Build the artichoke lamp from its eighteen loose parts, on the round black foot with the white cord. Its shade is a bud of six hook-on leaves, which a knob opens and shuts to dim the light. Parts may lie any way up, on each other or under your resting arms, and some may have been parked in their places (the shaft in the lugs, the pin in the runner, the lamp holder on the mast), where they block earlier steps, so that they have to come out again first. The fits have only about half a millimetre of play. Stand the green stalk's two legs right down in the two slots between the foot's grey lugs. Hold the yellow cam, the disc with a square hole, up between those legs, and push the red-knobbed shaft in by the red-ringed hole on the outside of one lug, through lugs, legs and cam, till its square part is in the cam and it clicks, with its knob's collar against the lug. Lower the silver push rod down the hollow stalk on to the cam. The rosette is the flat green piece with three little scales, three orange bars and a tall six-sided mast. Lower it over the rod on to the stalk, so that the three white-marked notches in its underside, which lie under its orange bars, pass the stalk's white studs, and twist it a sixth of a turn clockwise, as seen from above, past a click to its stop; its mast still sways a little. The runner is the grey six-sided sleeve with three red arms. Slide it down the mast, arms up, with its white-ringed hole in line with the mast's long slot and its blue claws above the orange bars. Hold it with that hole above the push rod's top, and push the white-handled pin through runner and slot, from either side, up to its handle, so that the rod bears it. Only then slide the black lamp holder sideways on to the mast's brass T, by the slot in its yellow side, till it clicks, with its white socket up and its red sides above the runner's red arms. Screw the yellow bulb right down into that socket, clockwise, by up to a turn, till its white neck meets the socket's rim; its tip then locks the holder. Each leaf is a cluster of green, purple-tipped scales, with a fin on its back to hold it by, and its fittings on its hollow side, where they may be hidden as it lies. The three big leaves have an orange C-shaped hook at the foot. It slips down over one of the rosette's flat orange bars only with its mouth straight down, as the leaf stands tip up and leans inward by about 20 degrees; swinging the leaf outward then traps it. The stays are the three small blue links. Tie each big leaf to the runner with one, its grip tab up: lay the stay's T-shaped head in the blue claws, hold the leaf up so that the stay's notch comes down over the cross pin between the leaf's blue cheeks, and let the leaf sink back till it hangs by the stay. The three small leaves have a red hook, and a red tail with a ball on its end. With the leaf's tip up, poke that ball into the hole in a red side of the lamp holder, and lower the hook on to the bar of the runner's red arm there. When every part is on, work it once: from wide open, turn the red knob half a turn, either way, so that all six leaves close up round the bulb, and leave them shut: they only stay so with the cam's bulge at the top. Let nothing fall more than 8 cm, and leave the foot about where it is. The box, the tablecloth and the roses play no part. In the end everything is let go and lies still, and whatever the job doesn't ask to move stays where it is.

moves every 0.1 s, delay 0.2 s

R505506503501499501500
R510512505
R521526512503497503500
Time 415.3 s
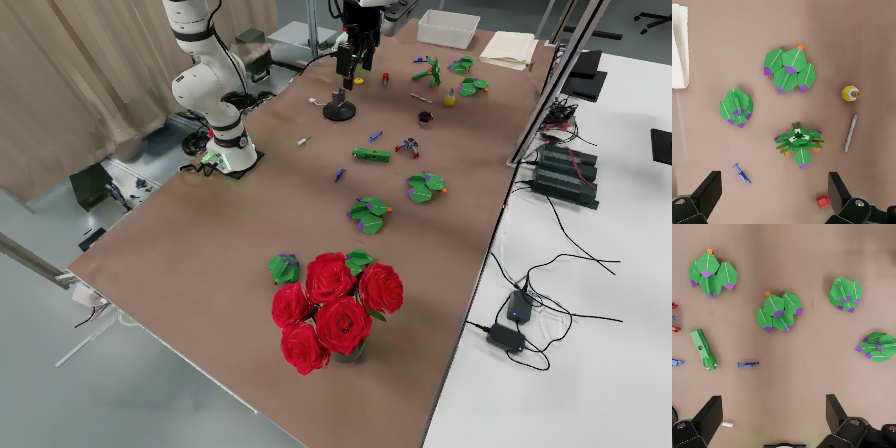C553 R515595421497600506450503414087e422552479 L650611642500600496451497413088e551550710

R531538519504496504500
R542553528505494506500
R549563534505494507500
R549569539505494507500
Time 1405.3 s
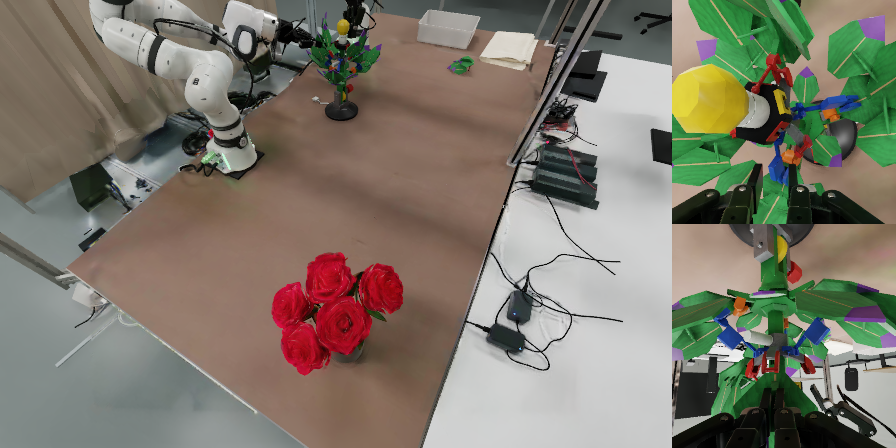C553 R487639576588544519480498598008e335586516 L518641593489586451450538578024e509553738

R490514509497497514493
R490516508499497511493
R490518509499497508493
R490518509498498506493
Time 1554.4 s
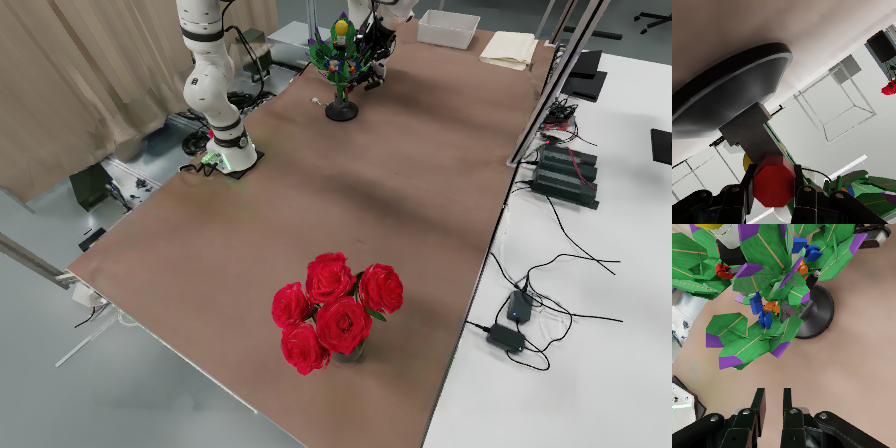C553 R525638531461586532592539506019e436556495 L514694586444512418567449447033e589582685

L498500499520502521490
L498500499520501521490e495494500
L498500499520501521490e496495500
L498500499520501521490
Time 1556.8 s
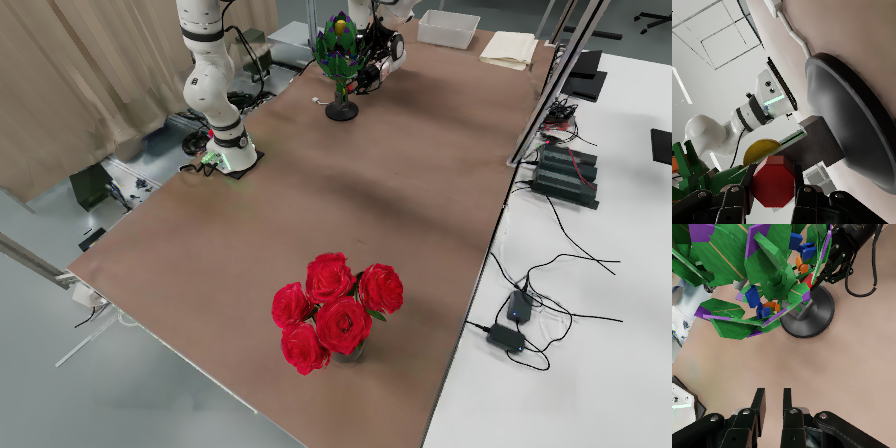C553 R525638531461586532592539506019e436556495 L514694587425509434535590474033e594588687

L498499497518500523490
L498499497518500523490
L498499497518500523490
L498499496518500524490
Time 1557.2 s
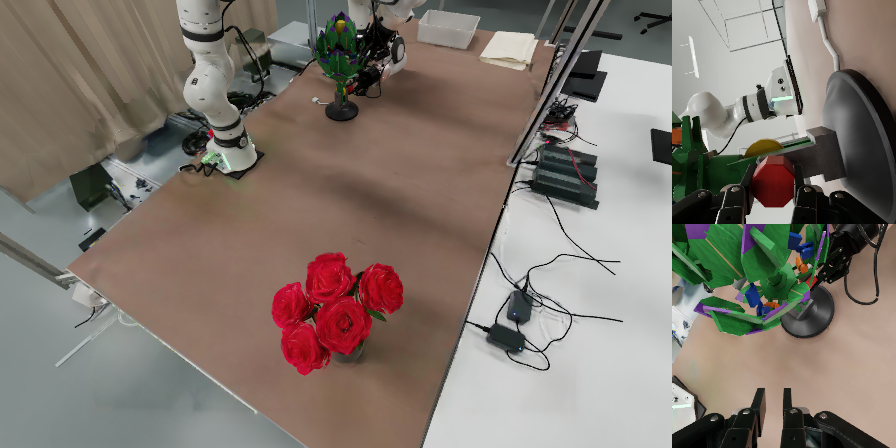C553 R525638531461586532592539506019e436556495 L514694587424505435515599491033e596591687

L498499496512501518490
L498499496507501512490e501507494
L498499496503501507490e499504494
L498499496502500504490
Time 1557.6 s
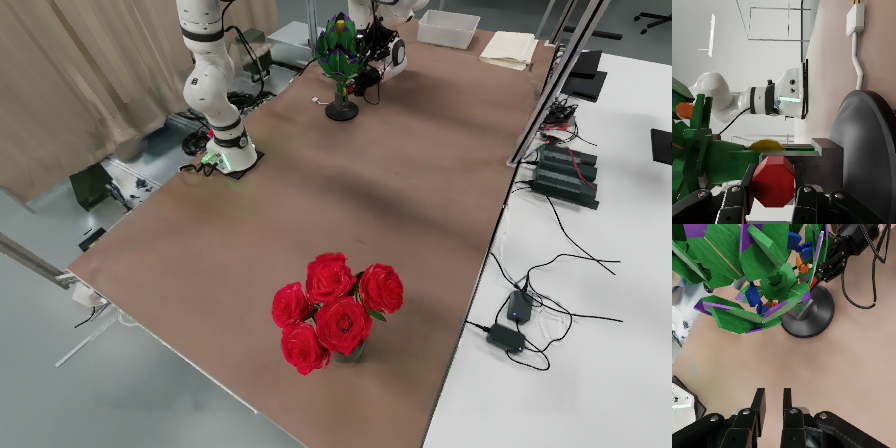C553 R525638531461586532592539506019e436556495 L514694587424501435498600505033e597593687

L498499496502501503490
L498499496502501503490
L498499496502501503490
L498499496501501503490
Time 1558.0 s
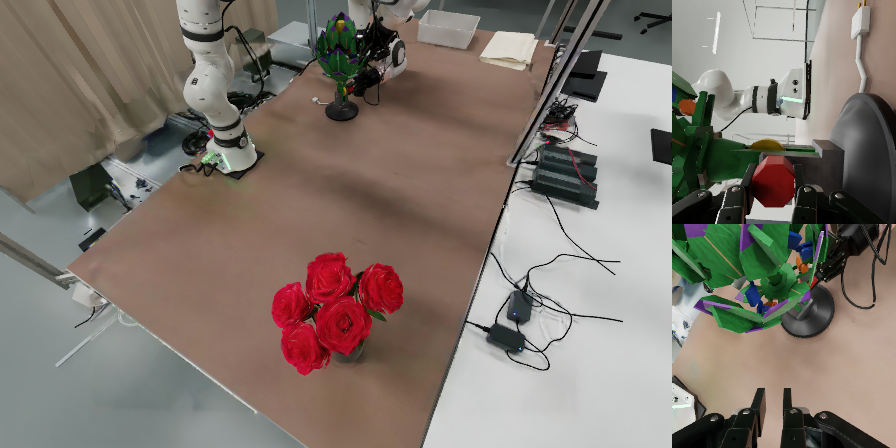C553 R525638531461586532592539506019e436556495 L514694587424501435496600506033e598594687

L498499496
L497499496
L497499496
L497499496
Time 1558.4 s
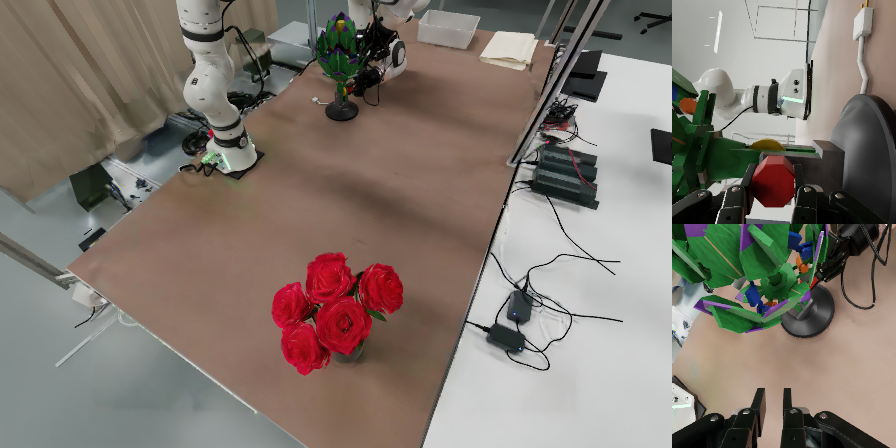C553 R525638531461586532592539506019e436556495 L514694587424500435495600506033e598594687

L497499496
L497499496
L497499496
L497499496
L497499496
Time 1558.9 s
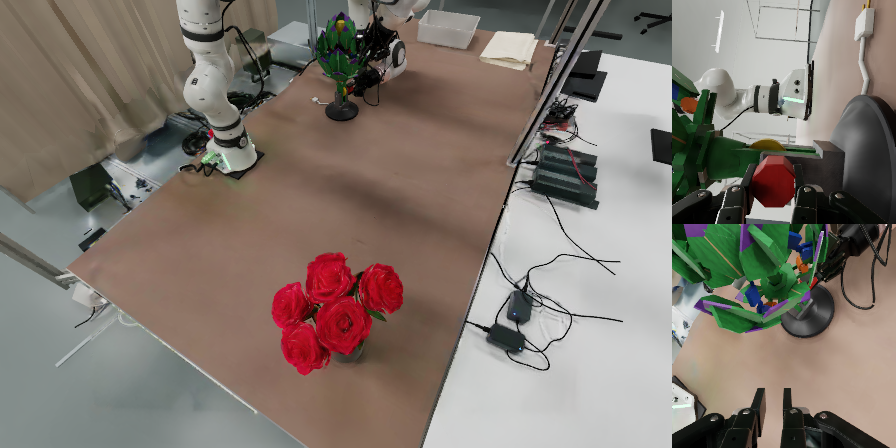C553 R525638531461586532592539506019e436556495 L514694587424499436494600507033e597594686

L498499496
L498499496
L498499497
L498499497
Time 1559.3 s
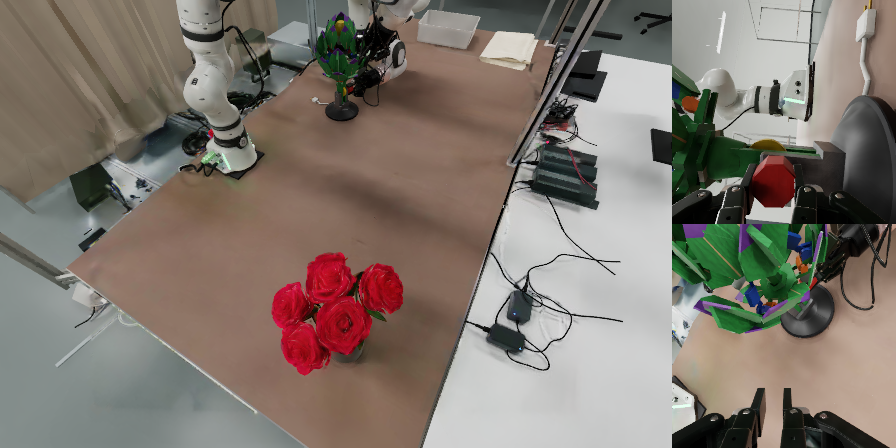C553 R525638531461586532592539506019e436556495 L513694587423499436494600507033e597594686

L498499497
L498499497
L498499497
L498499497
L499499497
L499499498
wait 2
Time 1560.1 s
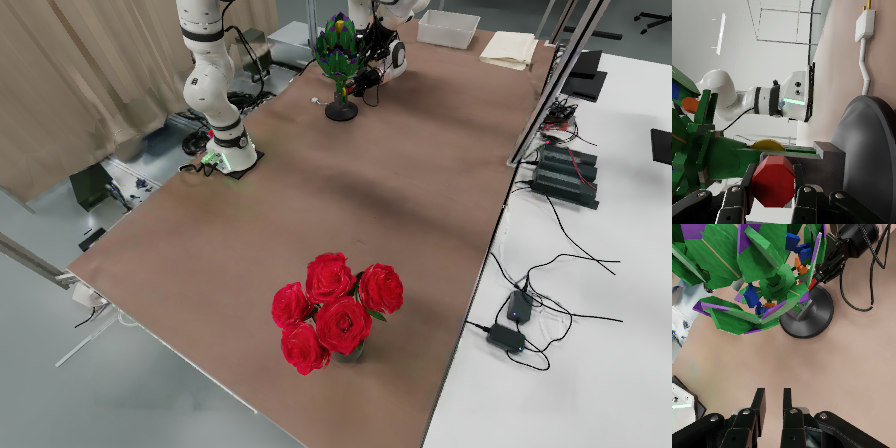C553 R525638531461586532592539506019e436556495 L513694586423499436494600506033e597594685

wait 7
L499500498
L498500498
L498500498
L498500498
L498500498
L498500498
L498500498
hold
hold
hold
hold
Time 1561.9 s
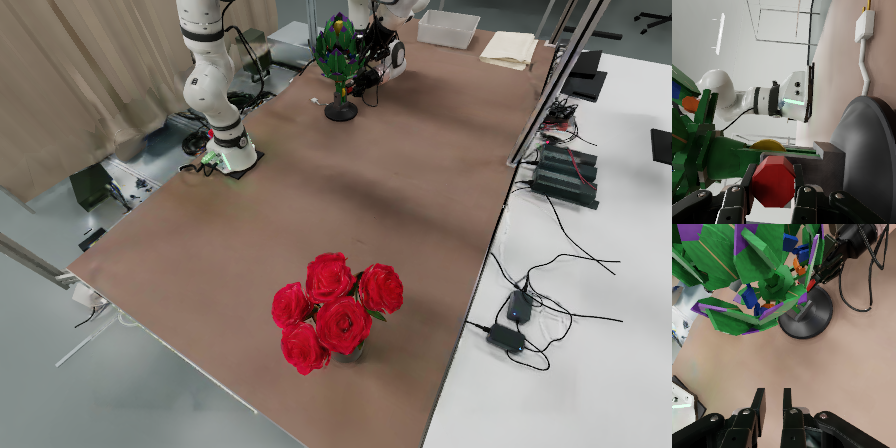C553 R525638531461586532592539506019e436556495 L512694586423500436494600507033e597594685

hold
L501500500500500500516
L501500500500500500516
L501500500500500500516
L503502500500500500509
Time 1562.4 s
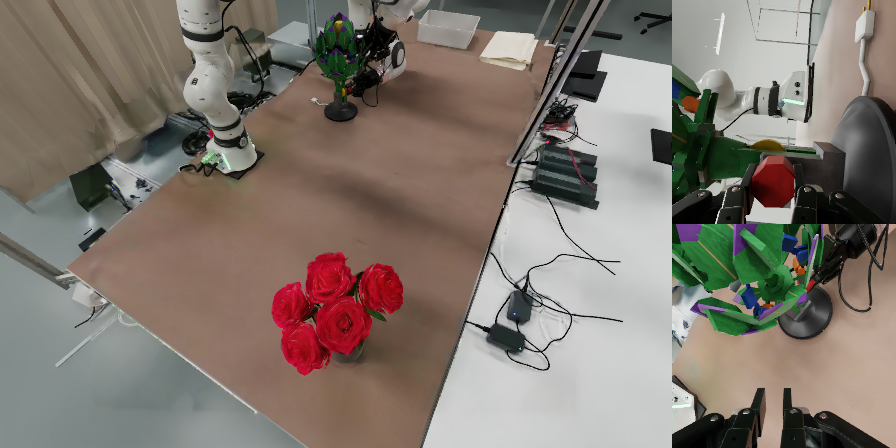C553 R525638531461586532592539506019e436556495 L512694586423499436494600507039e597595685

L508505502
L510506503
L510506504
L510506504
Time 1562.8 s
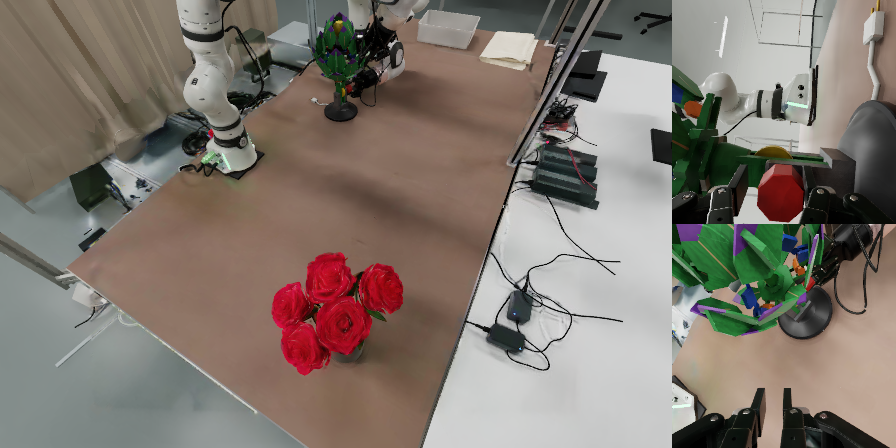C553 R525638531461586532592539506019e436556495 L510693585422498437493600506049e597595684

L510506504
L510506504
L510506504
L508504504
L505502503
L502500503
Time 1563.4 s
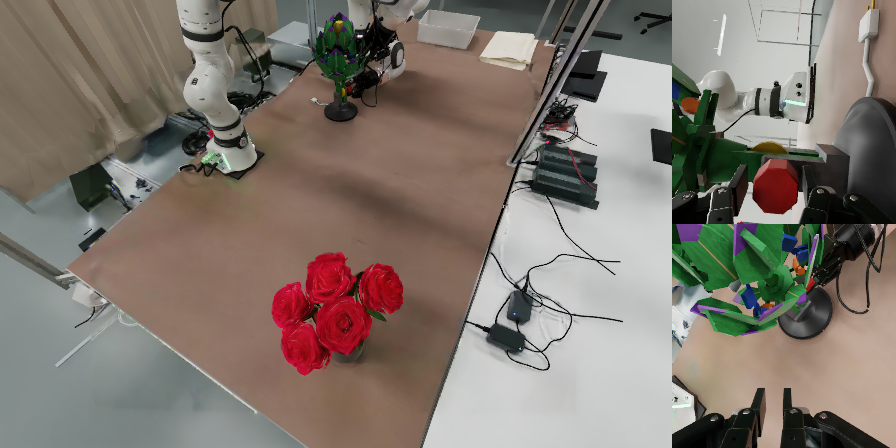C553 R525638531461586532592539506019e436556495 L512694585423499436494600507049e597595684

L500499503
L500499503
L500499503
L500499503
L500499503
L500499503
L500499503
L499499503
L499499503
L499499503
L506499509
L511499513
L515498516
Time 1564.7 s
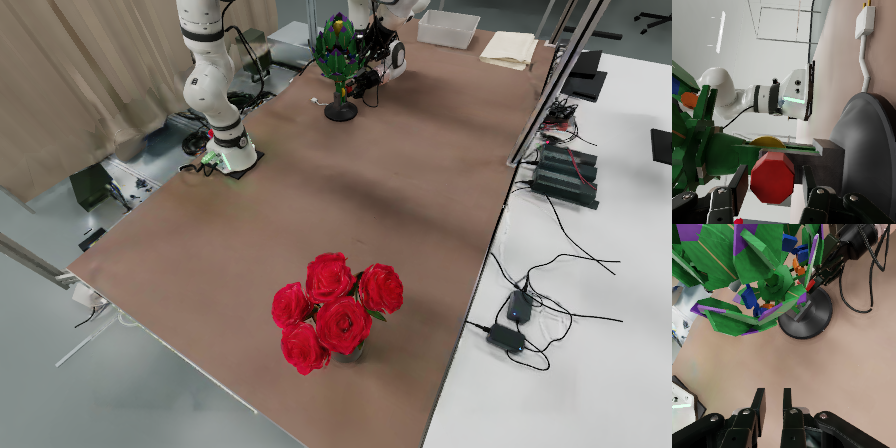C553 R525638531461586532592539506019e436556495 L513695586423500436494600507049e598595686

L512497514
L510495514
L507494513
L505494512
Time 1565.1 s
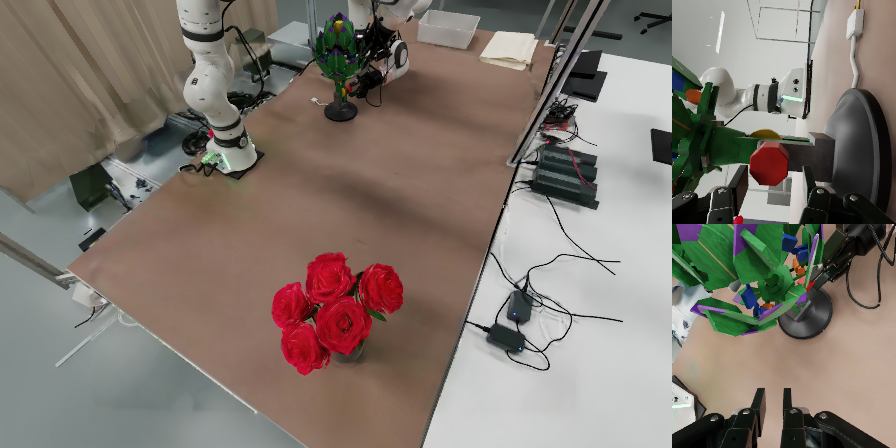C553 R525638531461586532592539506019e436556495 L518696588424499435494600506049e599595688

L505494512
L505494512
L506494512
L506494512
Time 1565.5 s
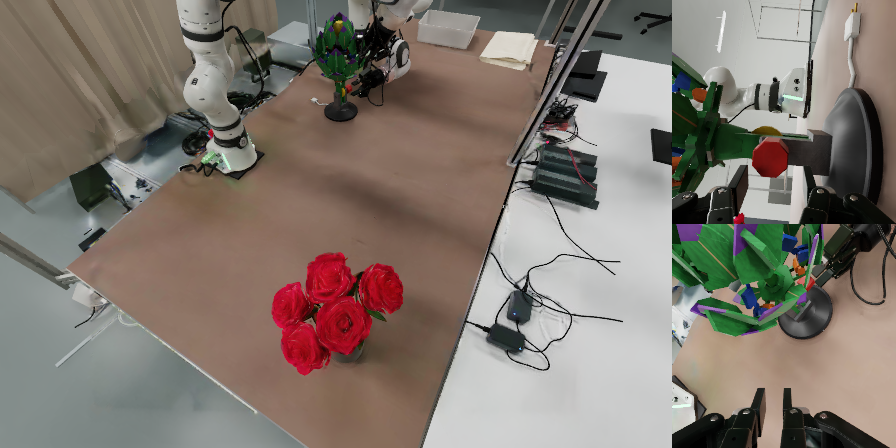C553 R525638531461586532592539506019e436556495 L520696590424499435493600506049e599595690

L504494510
L501494509
L499494507
L498494506
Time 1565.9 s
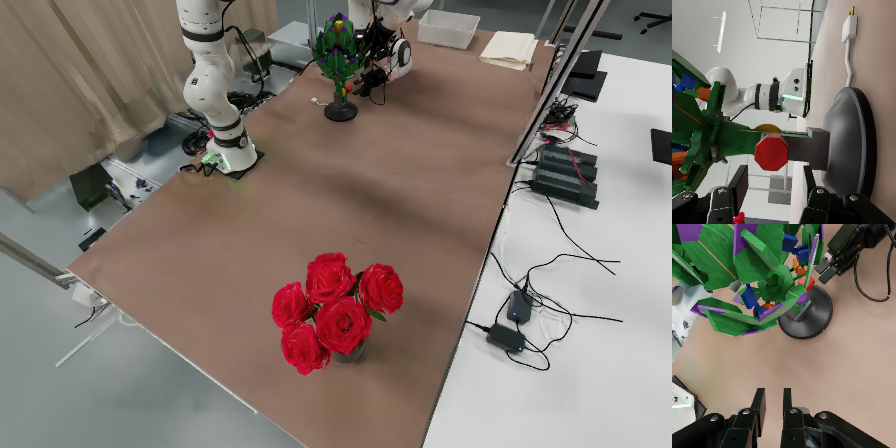C553 R525638531461586532592539506019e436556495 L522696591424499435493600506049e600594691

L498494506
L498494506
L498494506
L498494506
L499494506
L499496505
L500497504
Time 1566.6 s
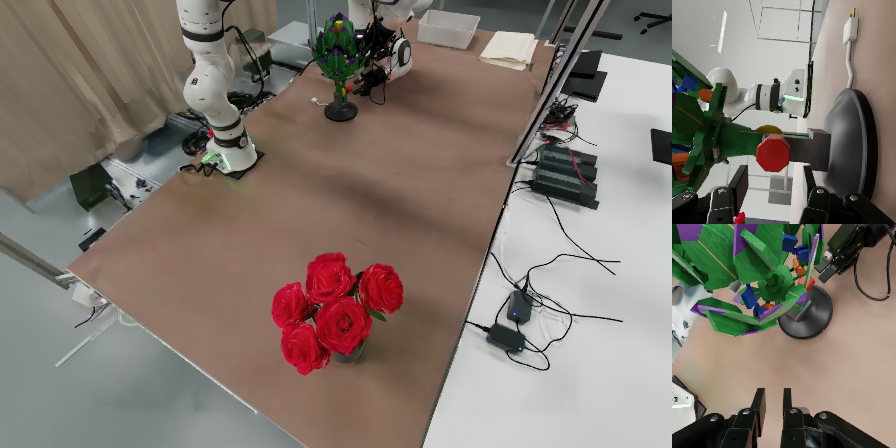C553 R525638531461586532592539506019e436556495 L521695592423499436493600506049e599593691

L500498502
L499499502
hold
hold
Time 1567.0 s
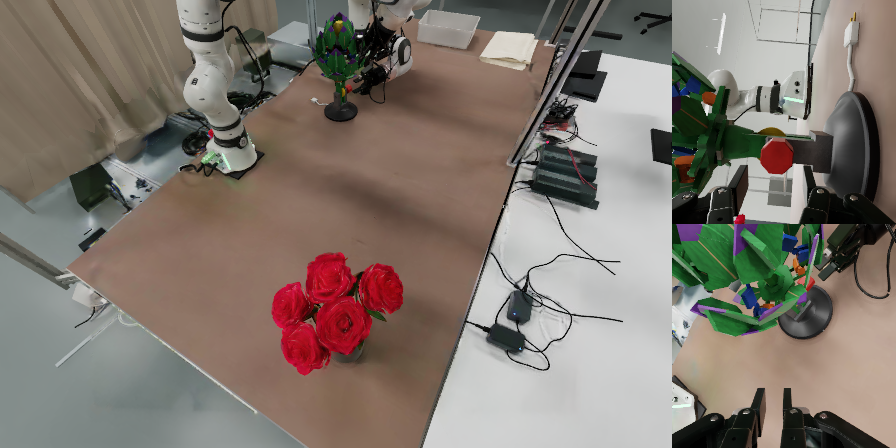C553 R525638531461586532592539506019e436556495 L521694593423499436494600507049e599592691

hold
hold
hold
hold
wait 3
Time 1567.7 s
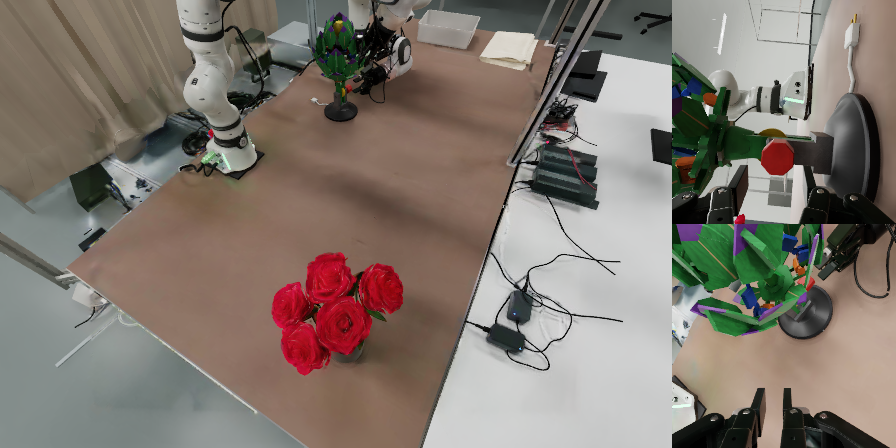C553 R525638531461586532592539506019e436556495 L521694593423499436493600507049e599592691

hold
hold
hold
hold
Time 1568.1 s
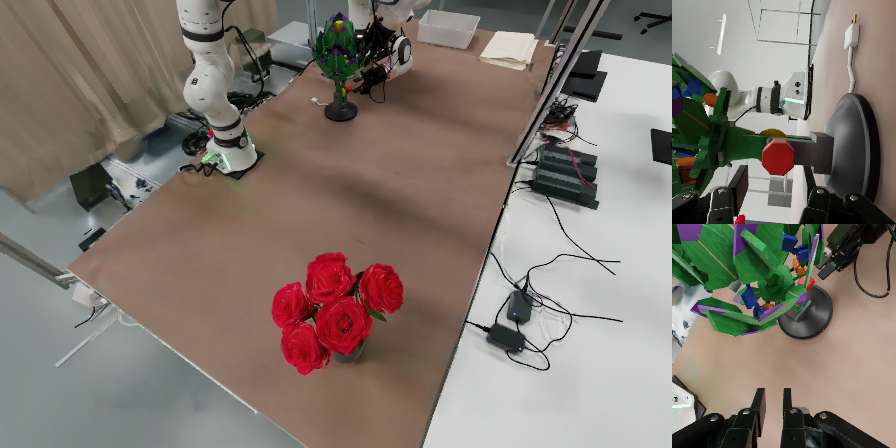C553 R525638531461586532592539506019e436556495 L521694593423499436494600507049e598591691

hold
hold
hold
hold
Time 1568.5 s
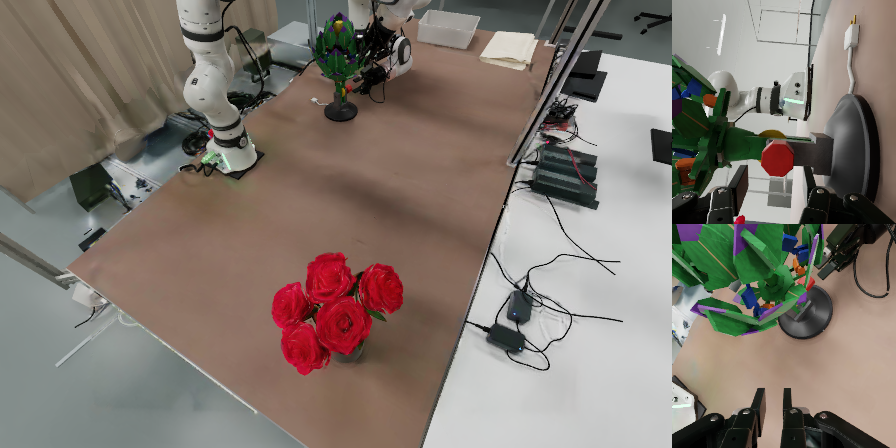C553 R525638531461586532592539506019e436556495 L521694593423499436494600507049e598591691

done
